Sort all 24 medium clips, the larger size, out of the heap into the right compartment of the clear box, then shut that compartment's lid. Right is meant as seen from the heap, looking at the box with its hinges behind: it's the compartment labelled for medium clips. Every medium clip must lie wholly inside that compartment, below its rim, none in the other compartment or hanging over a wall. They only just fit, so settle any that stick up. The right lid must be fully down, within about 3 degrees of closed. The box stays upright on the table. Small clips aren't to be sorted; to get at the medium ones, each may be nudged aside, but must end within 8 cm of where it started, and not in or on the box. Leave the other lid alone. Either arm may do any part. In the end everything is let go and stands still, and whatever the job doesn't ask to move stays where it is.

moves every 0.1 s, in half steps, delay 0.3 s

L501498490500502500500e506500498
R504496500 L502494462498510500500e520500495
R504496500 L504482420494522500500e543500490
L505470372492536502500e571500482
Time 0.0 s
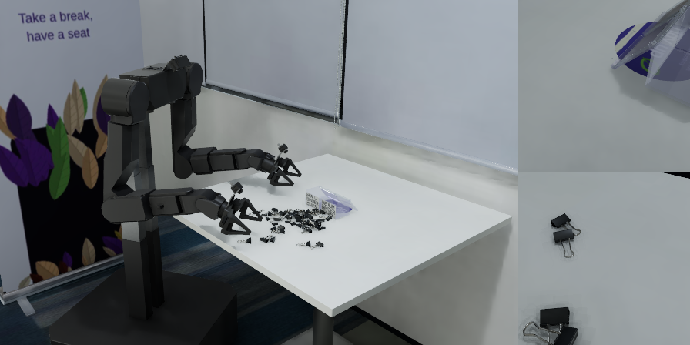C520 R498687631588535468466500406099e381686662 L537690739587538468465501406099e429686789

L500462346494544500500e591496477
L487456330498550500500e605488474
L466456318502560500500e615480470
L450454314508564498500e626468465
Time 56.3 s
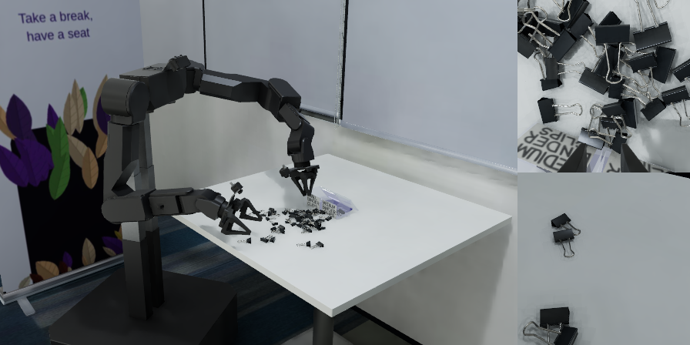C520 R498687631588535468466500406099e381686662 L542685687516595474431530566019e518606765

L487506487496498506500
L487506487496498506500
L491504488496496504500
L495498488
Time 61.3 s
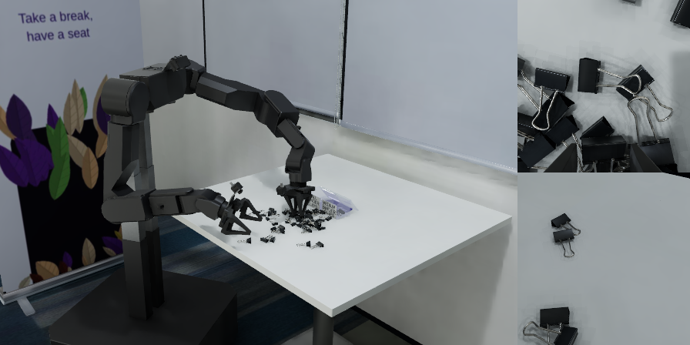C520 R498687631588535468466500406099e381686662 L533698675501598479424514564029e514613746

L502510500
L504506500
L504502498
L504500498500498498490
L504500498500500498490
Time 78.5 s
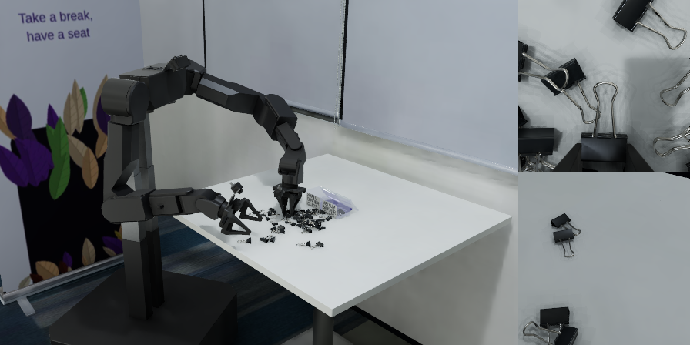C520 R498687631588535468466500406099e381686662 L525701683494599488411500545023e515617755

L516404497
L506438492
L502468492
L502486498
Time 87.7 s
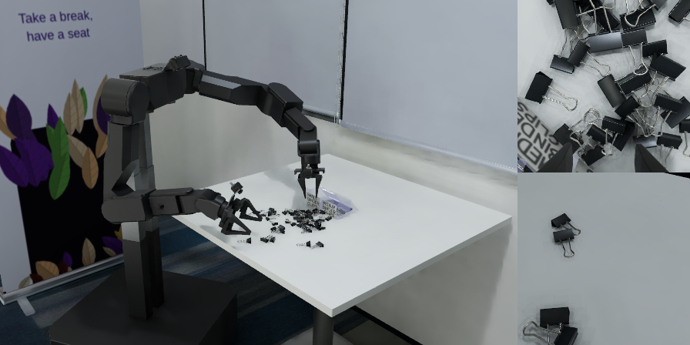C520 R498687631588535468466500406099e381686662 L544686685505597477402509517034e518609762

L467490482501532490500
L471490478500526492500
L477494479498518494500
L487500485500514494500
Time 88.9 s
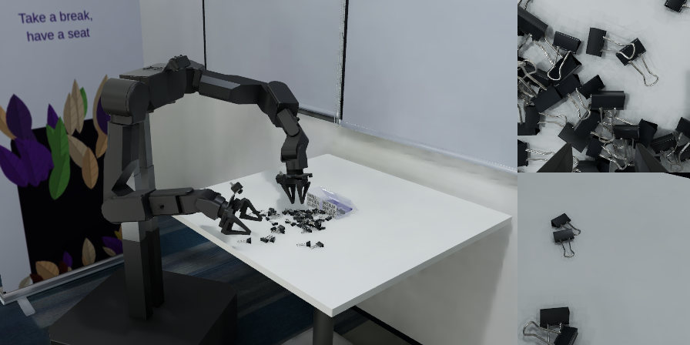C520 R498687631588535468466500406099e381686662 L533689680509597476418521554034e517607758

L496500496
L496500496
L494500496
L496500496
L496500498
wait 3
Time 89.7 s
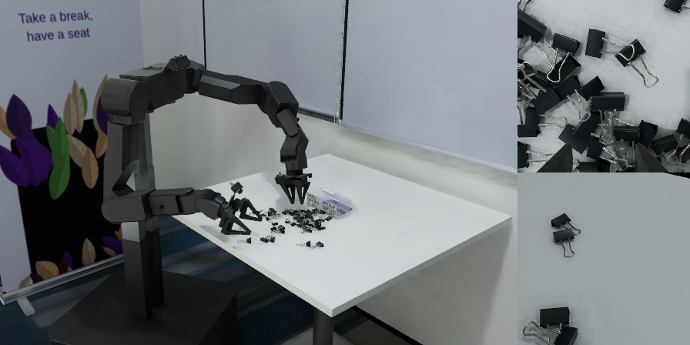C520 R498687631588535468466500406099e381686662 L533689680509597476419522555034e517607757

hold
L500522492500500500471
L499542482500500500471
L497550482502498502485
L508540492
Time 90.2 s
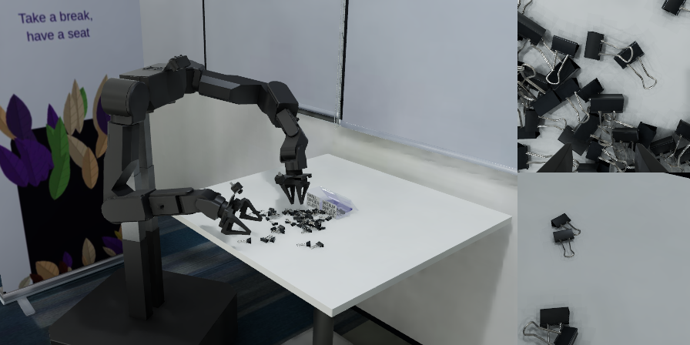C520 R498687631588535468466500406099e381686662 L533690679510597476420522555028e517607757

L518518501500496498506
L516504505500496498505
L510500503
L508500504
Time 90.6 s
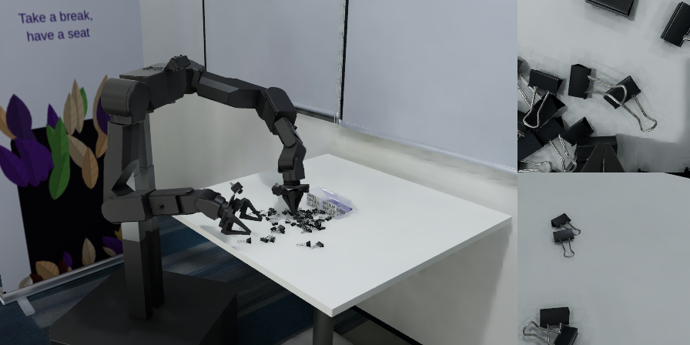C520 R498687631588535468466500406099e381686662 L531698676508597476420521556001e516612752

L508500504
L508500504
L508506504
L506512502
L502518504
L498520502
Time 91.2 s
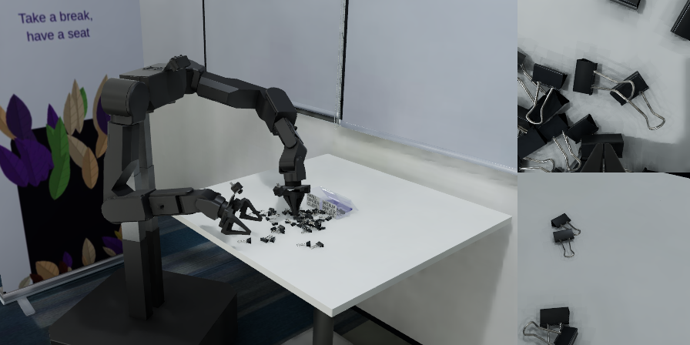C520 R498687631588535468466500406099e381686662 L532698676509596475420522555001e515612751

L490512501
L482510507
L473510512
L464510510
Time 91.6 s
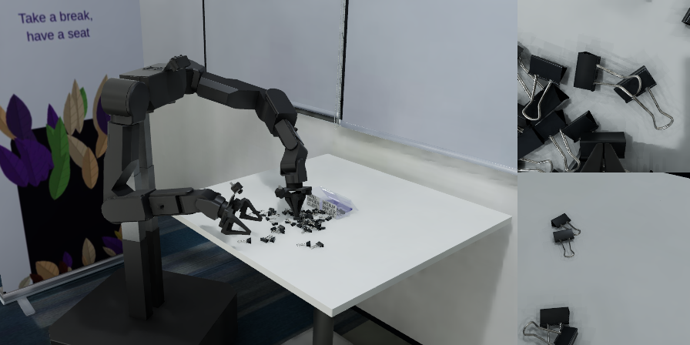C520 R498687631588535468466500406099e381686662 L533700676510596475419522555001e515613752

L469508516
L469506516
L474506509
L482506505
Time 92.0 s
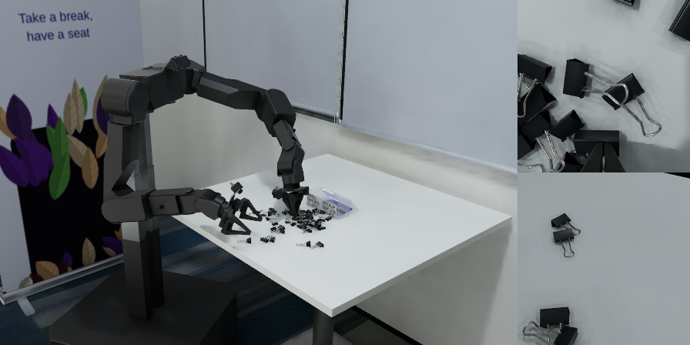C520 R498687631588535468466500406099e381686662 L531700677512596475420524555001e515614753

L486486507
L485466511
L489438513502502508534
L496416508505504510534
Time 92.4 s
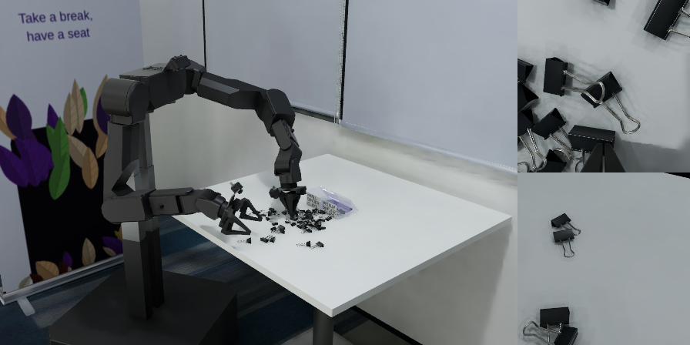C520 R498687631588535468466500406099e381686662 L528700679511597476419523555001e516613755

L514430491500504504520
L511464487498502504500
L502490494
L502496496
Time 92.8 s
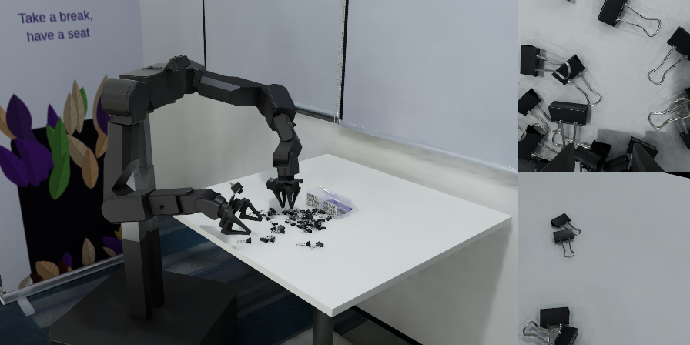C520 R498687631588535468466500406099e381686662 L526691682505598481420515558034e517609758

L498494492
L496494492
L496494492
L498494494
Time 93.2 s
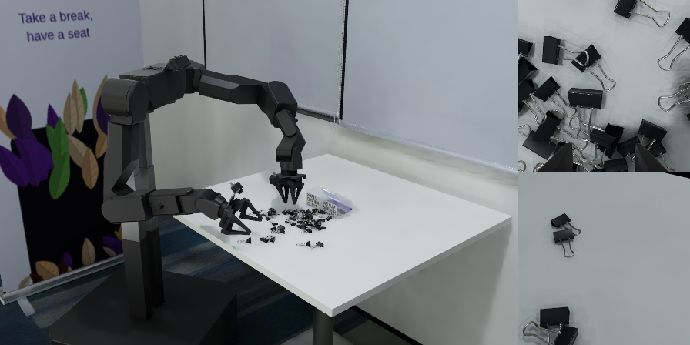C520 R498687631588535468466500406099e381686662 L527690682504598481420514558034e517607758

L500496494
L500496496
L500496496
hold
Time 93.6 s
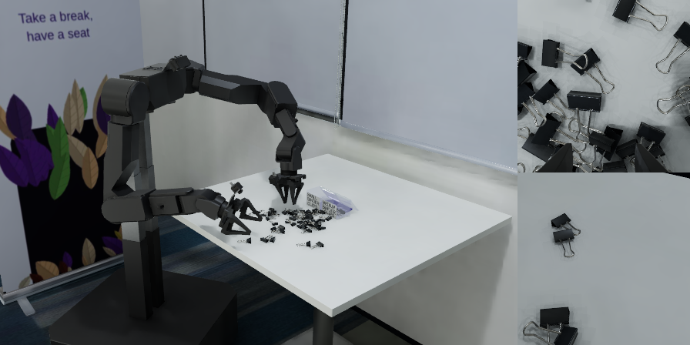C520 R498687631588535468466500406099e381686662 L527690682503598481419514558034e517607757

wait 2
L508514492504502508500
L513526483509504514500
L527530481513500509500
L526532495513498509500
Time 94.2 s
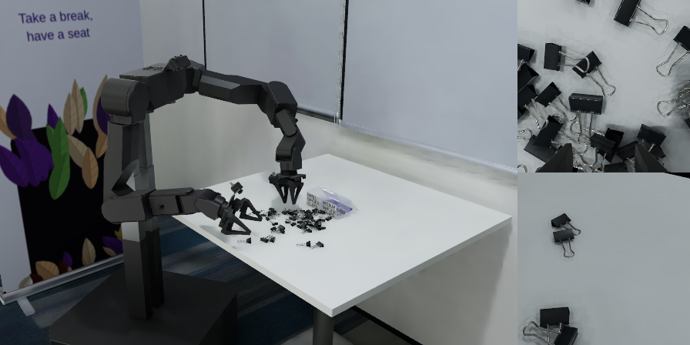C520 R498687631588535468466500406099e381686662 L525690681499598481421510560034e517607754

L526532507510496505500
L519530511508496500500
L509528510
L501528510
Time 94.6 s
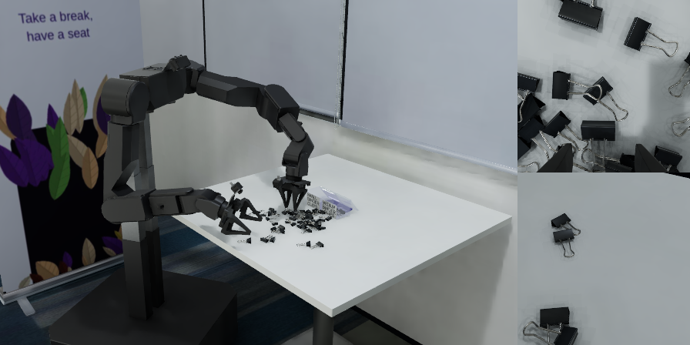C520 R498687631588535468466500406099e381686662 L528693676491598485421502562034e514608745

L498528508
L499528510
L501526510
L501520510
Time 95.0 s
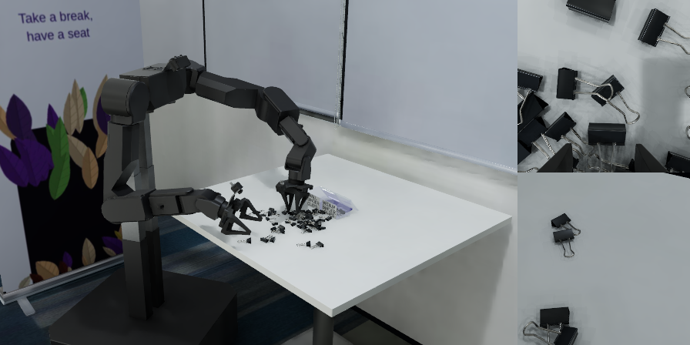C520 R498687631588535468466500406099e381686662 L529696676491599486420501561034e513609742

L503514510
L503512510
L503512510
L501512510
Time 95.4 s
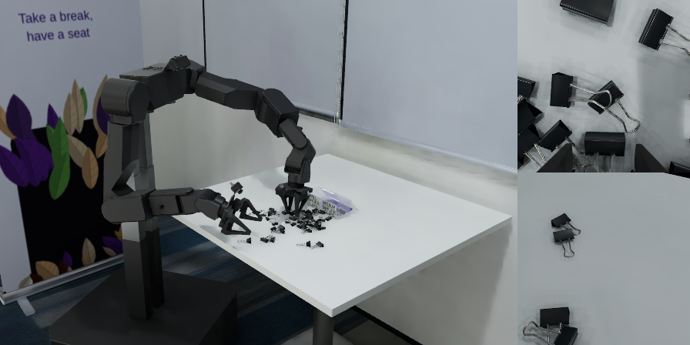C520 R498687631588535468466500406099e381686662 L529698676491599486420501560034e513611741

L501512510
L500508508
L500506504
hold
hold
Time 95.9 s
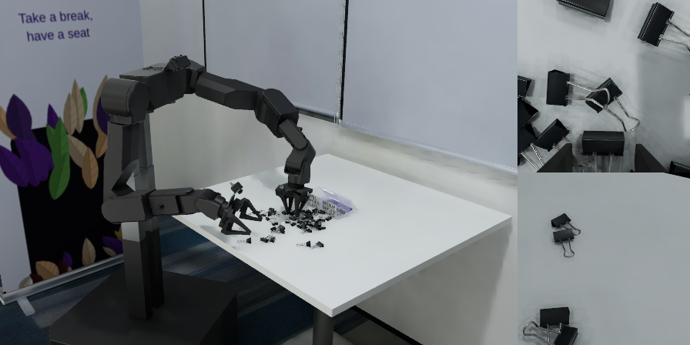C520 R498687631588535468466500406099e381686662 L529699676491599487421501561034e513611741

hold
hold
hold
L500502502
L498504504
L498504504
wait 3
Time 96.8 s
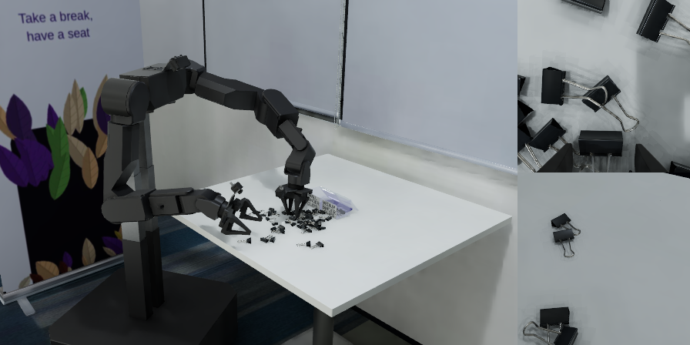C520 R498687631588535468466500406099e381686662 L529700677491599488421500561034e513611741

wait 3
L498500498
L498504498
L498508498
L498510500
L500510500
L500506498
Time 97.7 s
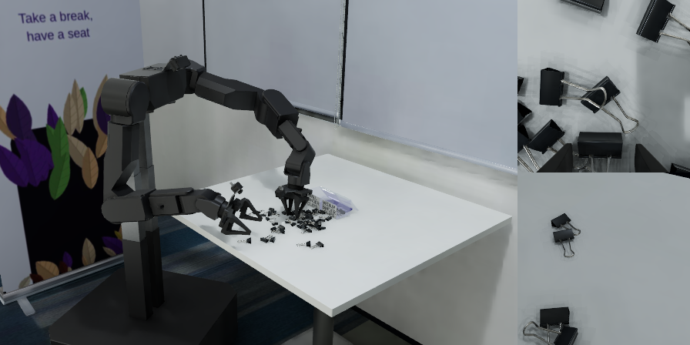C520 R498687631588535468466500406099e381686662 L529700677491599488421501561034e512612741

hold
L502500498500498500485
L502500498500498500485
L500500496498498502492
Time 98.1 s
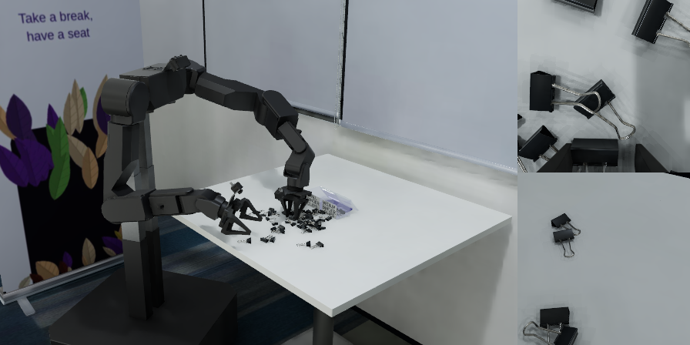C520 R498687631588535468466500406099e381686662 L528702677491599488421500561034e512613741

L500500498500498500495
L500500500500498500495
L500500500500500500495
L498500500500500502505
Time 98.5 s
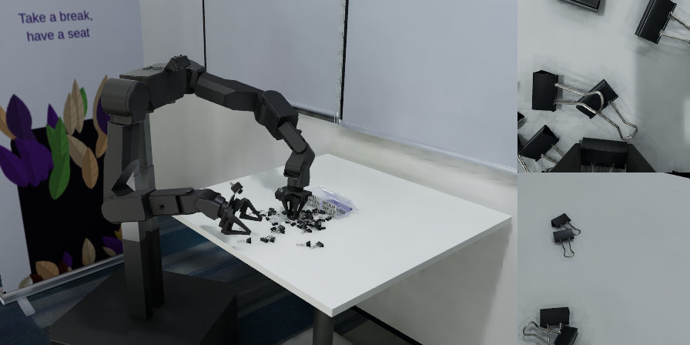C520 R498687631588535468466500406099e381686662 L529702677491599488421500561025e512613740

hold
L502488500
L502478502
L506450506
L508426508
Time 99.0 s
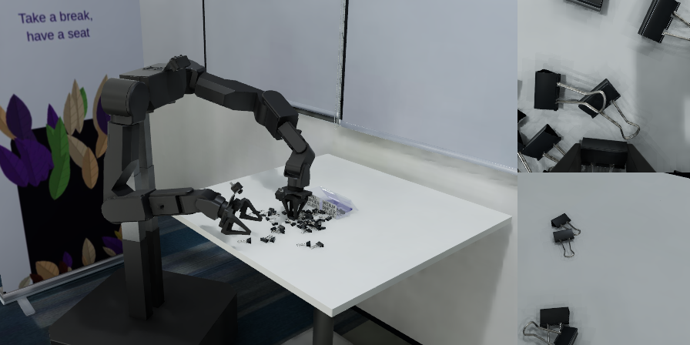C520 R498687631588535468466500406099e381686662 L529702677491599488420500560025e512612741

L518406503496502496500
L516404495494502496500
L504440492
L502470494
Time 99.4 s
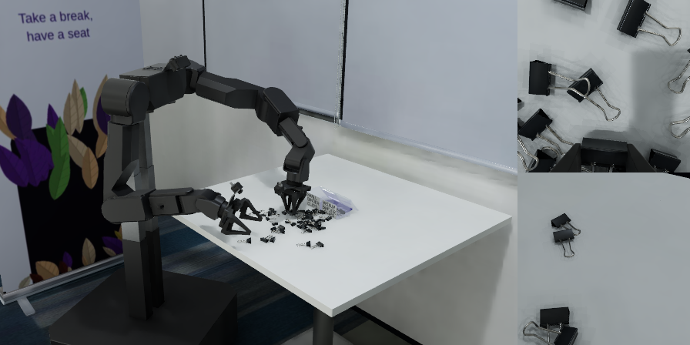C520 R498687631588535468466500406099e381686662 L529693679490599490420498559025e514608744

L502486498
L502488500
L502488500
L502488500
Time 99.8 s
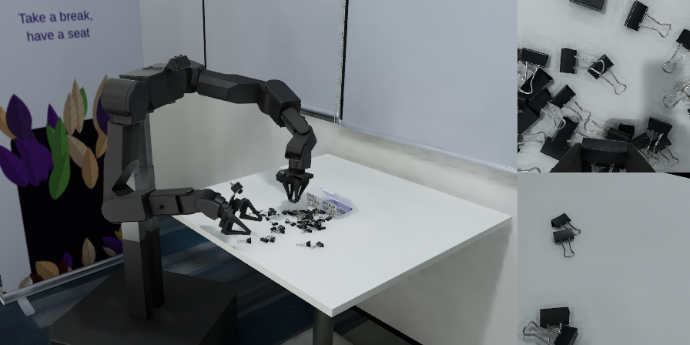C520 R498687631588535468466500406099e381686662 L529686678491599488420500560025e515603746

L502490500
L504492498
L504492498
L504494498
L502498498
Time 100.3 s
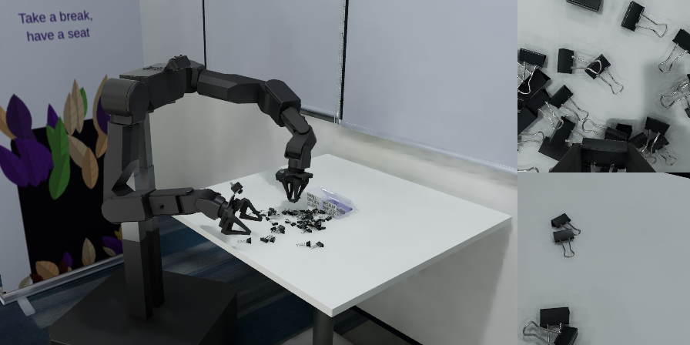C520 R498687631588535468466500406099e381686662 L529686679491599488421500561025e515603747

hold
hold
L527498515494504496500
L554494527488508493500
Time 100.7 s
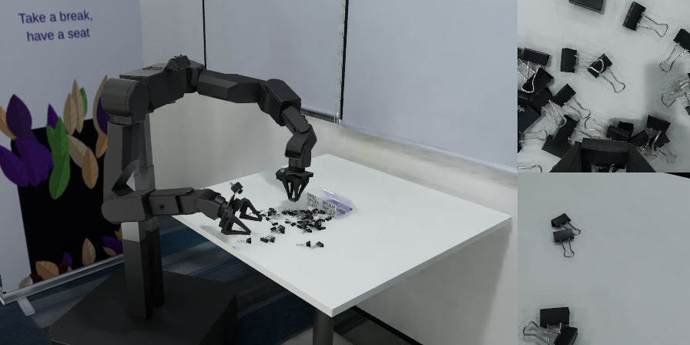C520 R498687631588535468466500406099e381686662 L529685678491599488421500561025e516603747

L564492539487504491500
L570488538487504491500
L566488534485508491500
L562490529485504491500
L562490535487504491500
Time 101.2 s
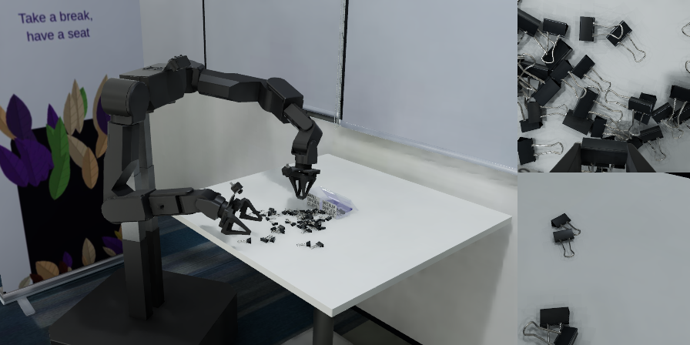C520 R498687631588535468466500406099e381686662 L538684683494598480425509566025e517602752

L566492538487508489500
L564492537489506491500
L560496541491504488500
L556502539491506488500
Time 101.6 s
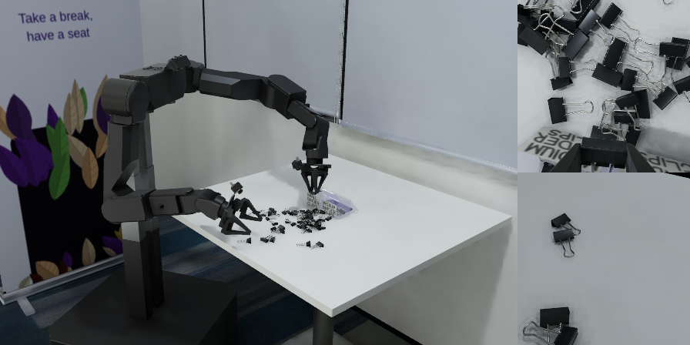C520 R498687631588535468466500406099e381686662 L551681688498594466432524569025e518600759

L544504538493506490500
L540504532497502490500
L527502525500502494500
L525508519500502494500
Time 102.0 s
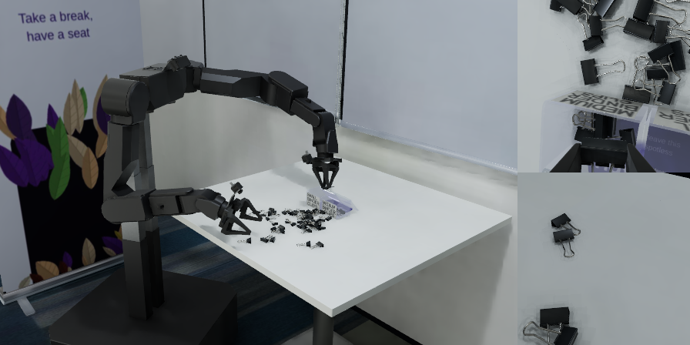C520 R498687631588535468466500406099e381686662 L561680693503590457437535570025e518598762

L525514515500502494500
L521518517500500496500
L519520515502500496500
L515520513502502496500
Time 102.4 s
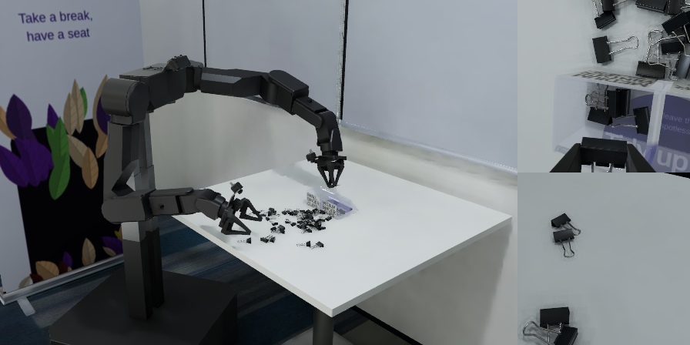C520 R498687631588535468466500406099e381686662 L565679695504589454440539570025e519597764

L513526513502502496500
L509528514
L503528514
L501522510
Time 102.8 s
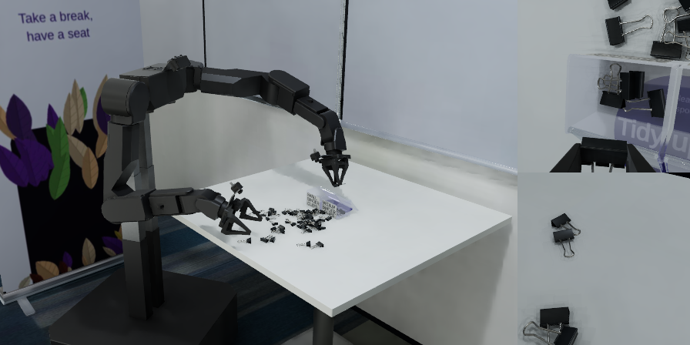C520 R498687631588535468466500406099e381686662 L570679696508587451442544569024e519598763

L496518504
L494518502
L494516502
L496510502
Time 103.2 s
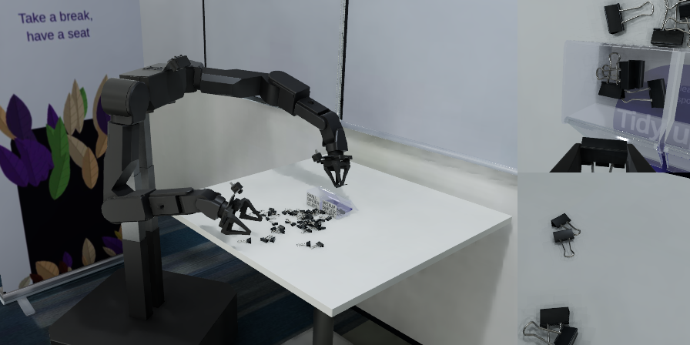C520 R498687631588535468466500406099e381686662 L571680697508587451442544569024e519598763

hold
hold
hold
L497504478
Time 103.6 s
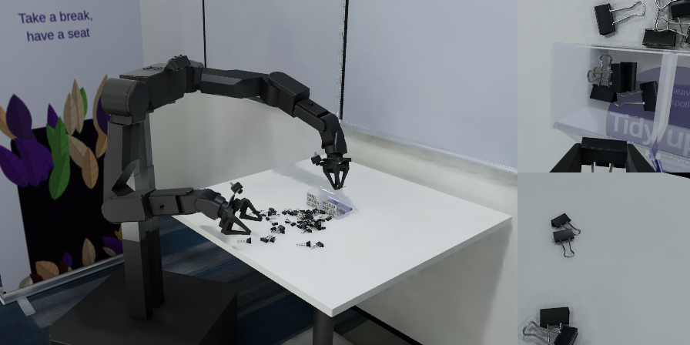C520 R498687631588535468466500406099e381686662 L570682698507588452442543569024e518599762

L492508456498502500500
L485510441
L483512443
L494508472
L500502494
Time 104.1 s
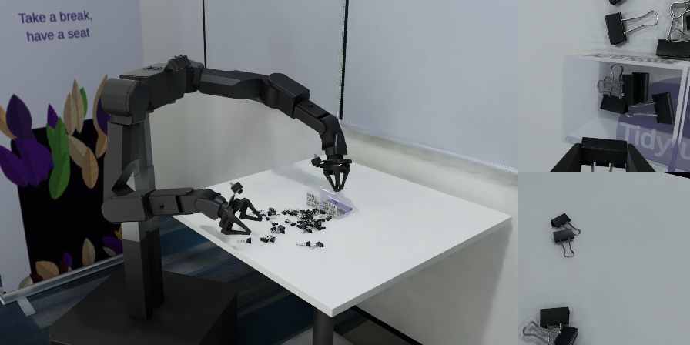C520 R498687631588535468466500406099e381686662 L569683692508587452443543570024e518600758

L502500504
L502500506
L502498506
L502500506
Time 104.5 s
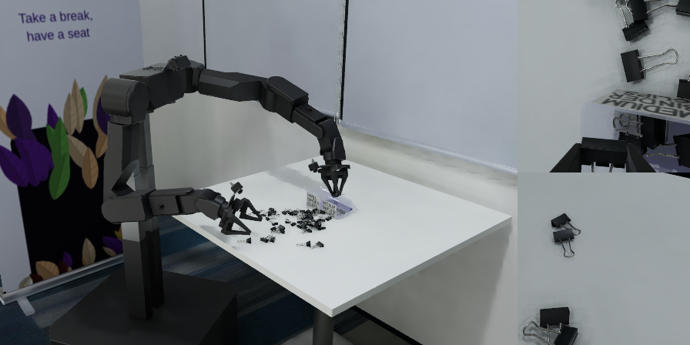C520 R498687631588535468466500406099e381686662 L567684685507587452445543571024e517602752

L504510504
L504520500
L502528496
L497530490
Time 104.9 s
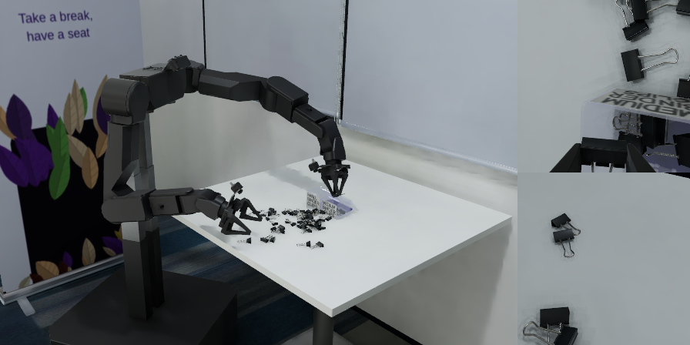C520 R498687631588535468466500406099e381686662 L567684686507587452444543570024e517602752

L495524484
L497522486
L502516494
L502512496
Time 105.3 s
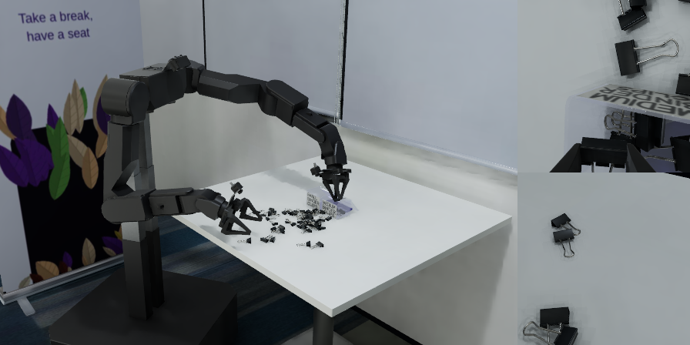C520 R498687631588535468466500406099e381686662 L568689686507587451442543569024e516605750

L500506496502502498514
L498502494502502498505
L496502494
L496500492
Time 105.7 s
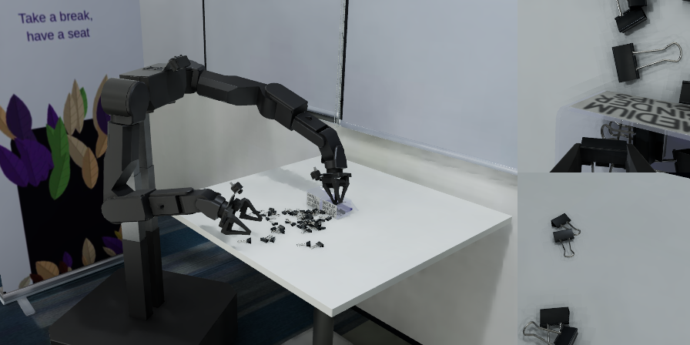C520 R498687631588535468466500406099e381686662 L569692686507587451442543569028e515607747

L496494496
L496486500
L498472506
L499460510
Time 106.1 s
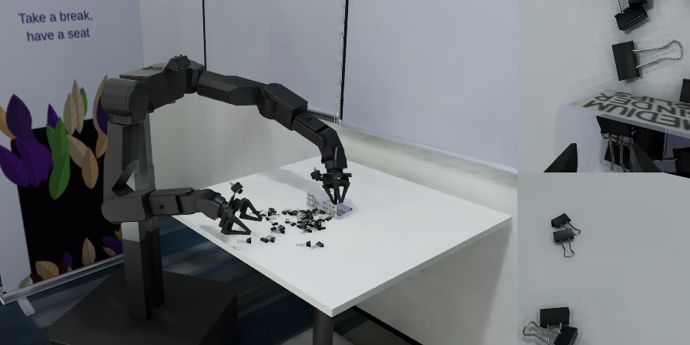C520 R498687631588535468466500406099e381686662 L569692686507587452442543569029e515607747

L503432524498496500500
L496416532498494502500
L477438513497486510500
L466470492501474514500
